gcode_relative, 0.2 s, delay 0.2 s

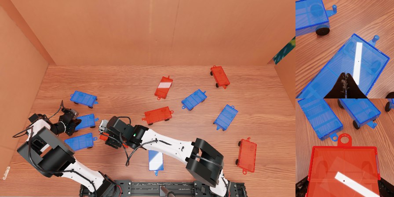R 232 254 126, 19 65 -74, 96 -28 0, 71. L 322 453 70, 57 -43 -70, -60 -80 1, 0. Camera 17 54 890, 48 2 -88, 1 -100 -2

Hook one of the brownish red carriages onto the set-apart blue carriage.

T1 G91 G1 X25.0 Y9.8 Z-3.5 A0.0 B-0.2 C0.6 S58.9
T2 G91 G1 X0.0 Y0.0 Z0.0 A-0.1 B-0.1 C0.0 S0.0
